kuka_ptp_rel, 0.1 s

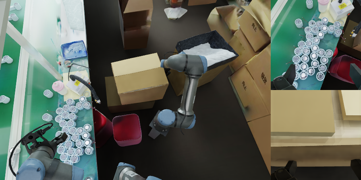R joints -152 -139 -100 -44 123 -115, 278 -798 -142, 39 43 -81, 74 -67 0, 88. L joints -74 -66 -85 -95 72 33, 409 200 549, 45 -19 -87, -38 -93 0, 87. Camera 40 39 1359, 21 -32 -92, -83 -56 0

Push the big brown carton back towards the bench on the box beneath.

R: PTP_REL {A1 0.19, A2 0.02, A3 -0.17, A4 0.28, A5 0.03, A6 0.23}
L: GRIP(87.3)
